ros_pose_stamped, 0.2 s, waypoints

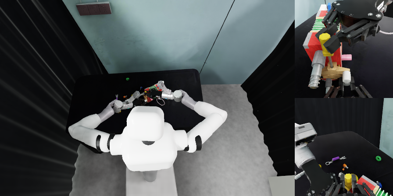R 465 14 175, 28 93 -25, 96 -29 -1, 14. L 429 26 79, 41 -77 -50, -88 -47 1, 15. Camera -193 4 1278, 48 0 -88, 0 -100 0
right_pose: {position: {x: 0.4647, y: 0.0141, z: 0.1754}, orientation: {x: -0.636, y: -0.470, z: -0.489, w: 0.366}}
right_gripper: {position: 0.0138}
left_pose: {position: {x: 0.4290, y: 0.0262, z: 0.0788}, orientation: {x: 0.743, y: -0.443, z: 0.429, w: 0.261}}
left_gripper: {position: 0.0153}

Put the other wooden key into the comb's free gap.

right_pose: {position: {x: 0.4630, y: 0.0140, z: 0.1721}, orientation: {x: -0.637, y: -0.471, z: -0.489, w: 0.366}}
right_gripper: {position: 0.0288}
left_pose: {position: {x: 0.4291, y: 0.0263, z: 0.0788}, orientation: {x: 0.743, y: -0.443, z: 0.429, w: 0.262}}
left_gripper: {position: 0.0303}
